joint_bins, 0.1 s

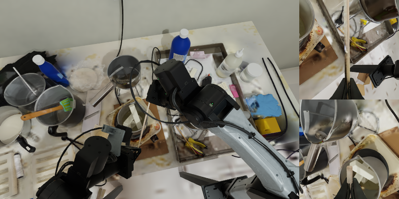R joints 33 105 115 -61 -1 59, 391 -51 293, 51 36 -78, -27 -79 -55, 4. L joints -42 74 72 -45 21 -29, 219 31 260, 24 -69 -68, -44 -70 56, 4. Camera 180 4 794, 35 -8 -93, -20 -98 1

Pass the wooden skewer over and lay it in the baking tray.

128 127 127 129 128 128 0 128 128 128 128 128 128 3
